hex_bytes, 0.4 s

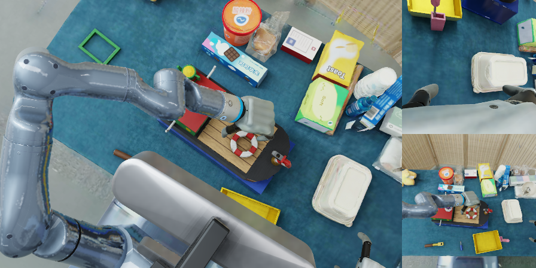R 375 934 -147, -20 83 52, 43 -40 81, 97, tips -21 77 139, -27 160 136, -31 81 85, -49 78 81, -63 79 64. L 101 865 144, -28 86 -43, 96 28 -6, 83, tips 23 79 137, 35 150 137, 29 80 71, 47 78 67, 63 84 55. Camera 1083, 0 99 17, 100 0 0

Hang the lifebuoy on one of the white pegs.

8008008008008008000008008008008008008008008008008008008008008008007ED8798817376FDA820798027F48077FF80D7FF800800800800800800800800800
